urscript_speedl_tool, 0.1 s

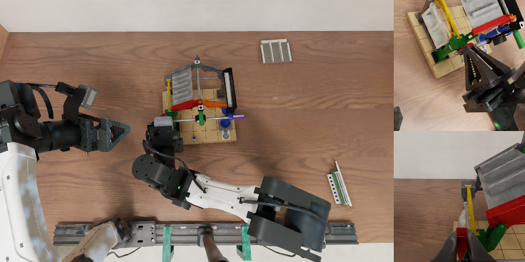R -90 607 247, -7 15 99, 100 4 6, 8. L -197 517 192, 60 70 40, 80 -49 -34, 92. Camera 784, 0 94 33, 100 0 0

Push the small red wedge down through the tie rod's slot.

speedl(in_tool([0.000, 0.000, 0.000, 0.00, 0.00, 0.00]), a=5) # right
rq_move(255) # right
speedl(in_tool([0.000, 0.000, 0.000, 0.00, 0.00, 0.00]), a=5) # left
rq_move(0) # left
